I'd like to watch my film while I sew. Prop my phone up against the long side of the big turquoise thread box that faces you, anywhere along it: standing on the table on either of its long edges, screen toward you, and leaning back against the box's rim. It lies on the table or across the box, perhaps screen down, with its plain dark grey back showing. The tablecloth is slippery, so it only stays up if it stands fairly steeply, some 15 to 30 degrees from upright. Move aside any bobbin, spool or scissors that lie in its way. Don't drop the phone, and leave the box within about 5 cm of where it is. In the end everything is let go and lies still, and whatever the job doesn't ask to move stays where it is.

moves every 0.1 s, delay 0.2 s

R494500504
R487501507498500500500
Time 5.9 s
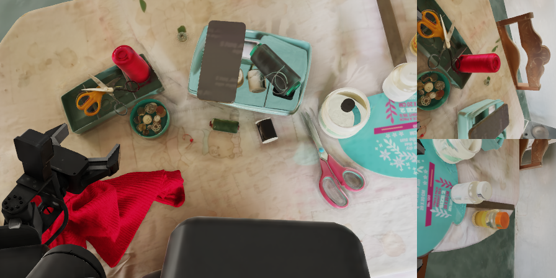C578 R588683276484557581598499520107e572652152 L426685285529559576594498465107e424654162

R472501516497498499493e526509516
R461500523497498498493e533518528
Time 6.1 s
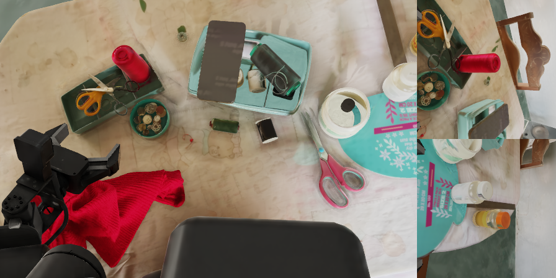C578 R587684277485558580598500519107e574653153 L426685285529559576594498465107e424654162

R449500529495496498488
R441499534495496499491
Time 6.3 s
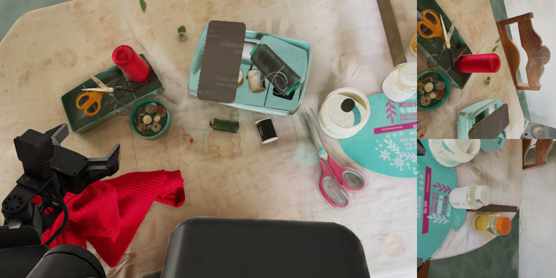C578 R580685281486562578598499519102e579657159 L426685285529559576594498465107e424654162

R438495533496496499487
R436496527495495499491
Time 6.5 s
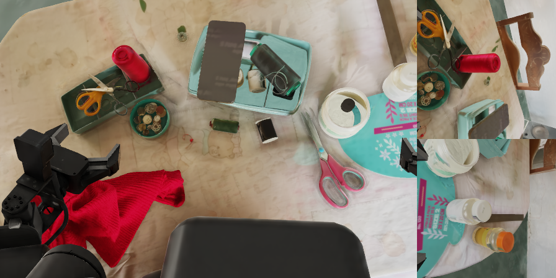C578 R570687286486567573598498520095e582667172 L426685285529559576594498465107e424654162

R435497514493495499486
R437505502488497496490e534503580
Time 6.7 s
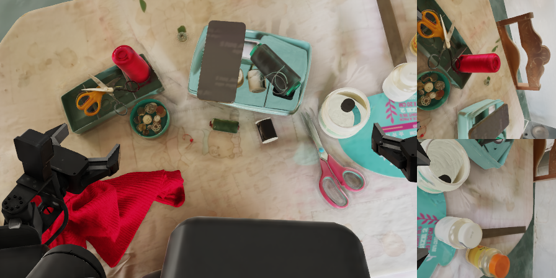C578 R557686291483568571597499524087e582674185 L426685285529559576594498465107e424654162

R425506488483496495485e537497585
R415507476479495494490e569469607
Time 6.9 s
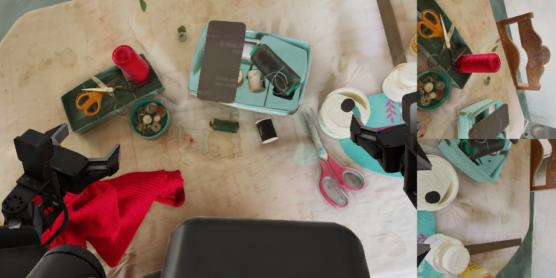C578 R550687293483570570597499524079e584676193 L426685285529559576594498465107e424654162

R412515464473495491485e587434642
R421531450468495486490e573405670
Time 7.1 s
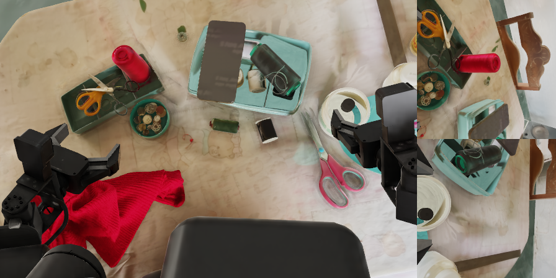C578 R537684295478569569596503527071e590675204 L426685285529559576594498465107e424654162

R446551448466499480488e543404659
R469567452466503475493e516412639
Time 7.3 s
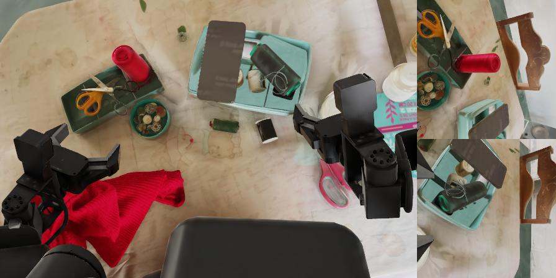C578 R518678293467569564593510536062e597670221 L426685285529559576594498465107e424654162

R495577466471506472495e504427607
R512577482479507473500e497443578
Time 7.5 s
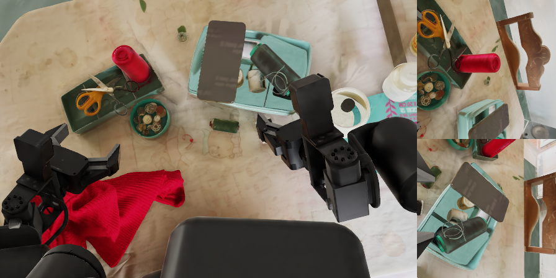C578 R505680287463576554590515540056e600663237 L426685285529559576594498465107e424654162

R520561496488507478500e497459549
R515534506497503488500e497478524
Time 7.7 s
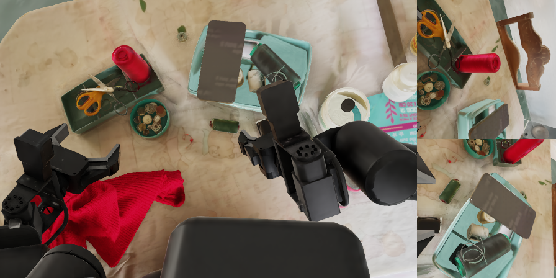C578 R503693282476587542593509535055e600654251 L426685285529559576594498465107e424654162

R504510504500500497500
R501502502
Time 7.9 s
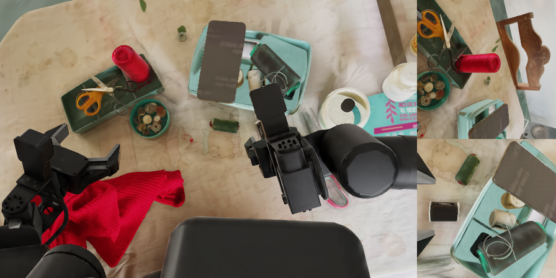C578 R507701283486591540595501532055e600649257 L426685285529559576594498465107e424654162

hold
hold
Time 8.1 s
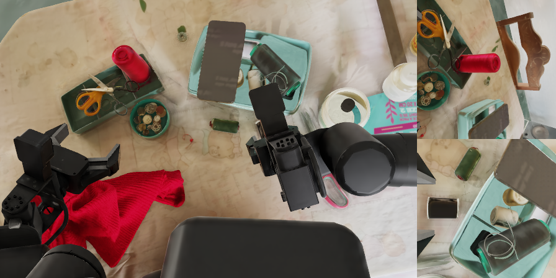C578 R507701283486591540595500533055e600648258 L426685285529559576594498465107e424654162

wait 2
R500503501
R499506503
R498512505
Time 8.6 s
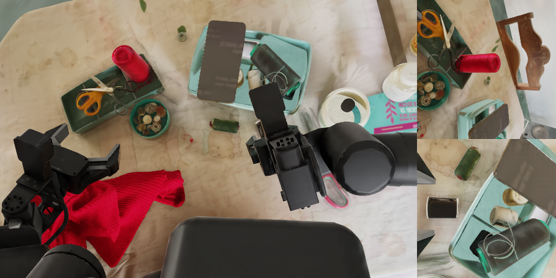C578 R507702283486591540595500533055e600648258 L426685285529559576594498465107e424654162

R497517506e496498505
R497519505e496498506
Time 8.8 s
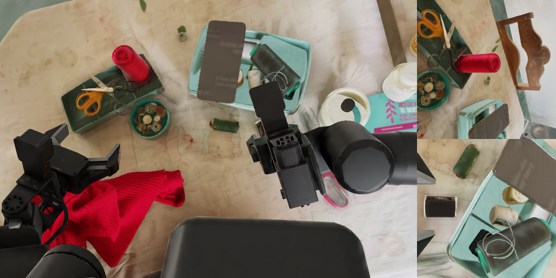C578 R507703285486591540595500532055e600648258 L426685285529559576594498465107e424654162

R498516508
R498513506
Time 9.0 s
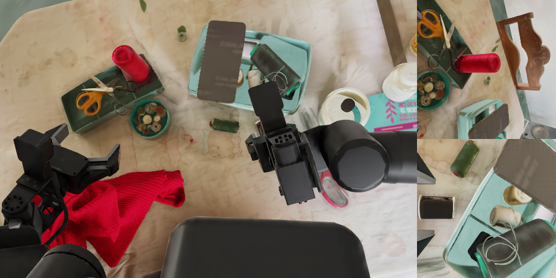C578 R507708286486591539595501532055e599648259 L426685285529559576594498465107e424654162

R498511504
R498507502
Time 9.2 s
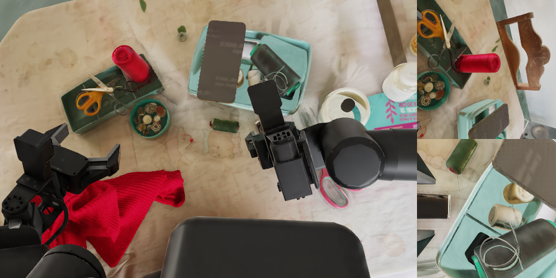C578 R506710288486591540595500532055e598648259 L426685285529559576594498465107e424654162

R498505500
R498503499500499500460
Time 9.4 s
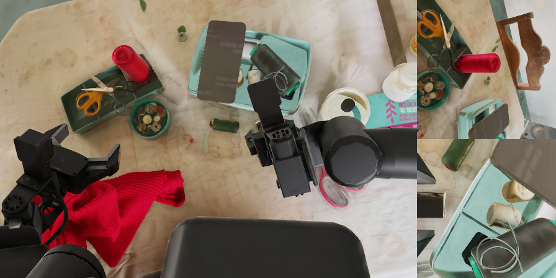C578 R506712288486591540595500532055e598649259 L426685285529559576594498465107e424654162

R499502498500499500460e499496504
R499501498500500500460e499496504
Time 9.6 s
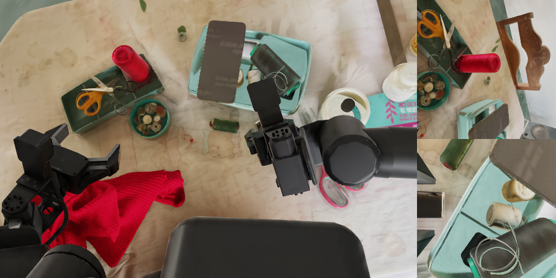C578 R506712289486591540595500532044e598648260 L426685285529559576594498465107e424654162

R499500499500500500467
R499500499500500500467
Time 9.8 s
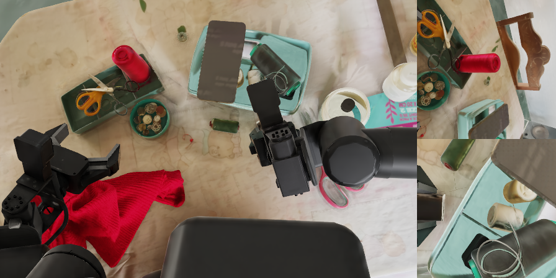C578 R506712288486591540595500532033e598648260 L426685285529559576594498465107e424654162

R499500499500499500467
hold
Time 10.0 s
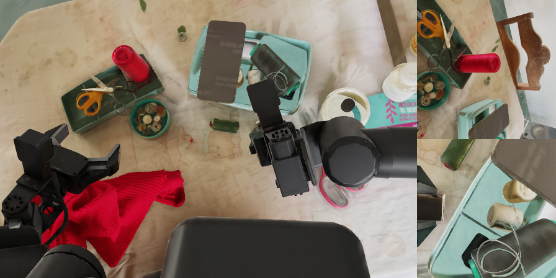C578 R506712288486591540595500532033e598648260 L426685285529559576594498465107e424654162

hold
hold
hold
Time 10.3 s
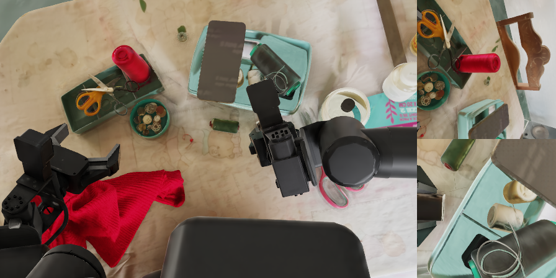C578 R506712288486591540595500533033e597648260 L426685285529559576594498465107e424654162

R501495499
R501490498
R506484493
R510479488
